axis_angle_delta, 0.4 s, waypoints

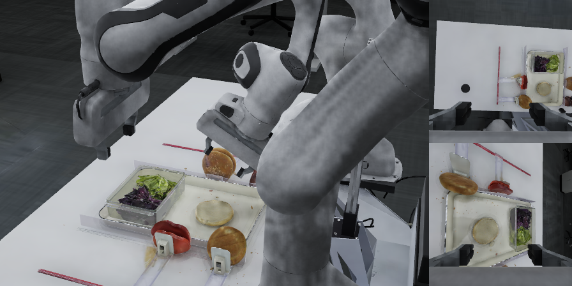R 230 2 163, 50 3 -87, 87 2 50, 77. L 324 305 345, 0 -1 -100, 1 -100 1, 78. Camera -132 1064 787, 30 -84 -46, -94 -34 0

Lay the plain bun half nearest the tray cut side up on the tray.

right position: 0.2 -0.2 -0.2; rotation: -0.61 -0.11 -0.79 1.4; gripper: 7.8
left position: 0.0 0.0 0.0; gripper: 7.8
